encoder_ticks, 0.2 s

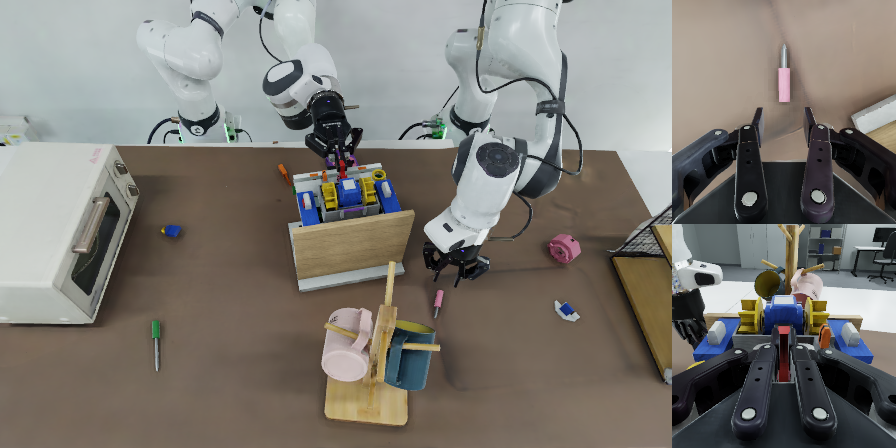R joints -34 -77 89 -153 12 196 68, 416 0 238, 97 19 -13, 19 -98 1, 10. L joints -25 15 1 -117 -1 139 0, 592 234 62, 10 -3 -99, -31 -95 0, 41. Camera 1031 -35 884, -58 3 -81, 1 100 2
1667,1177,3063,307,2184,4273,2818,10,1763,2213,2059,722,2040,3624,2051,41

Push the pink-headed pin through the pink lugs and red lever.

1667,1177,3063,307,2184,4273,2818,0,1763,2245,2058,722,2041,3660,2049,40
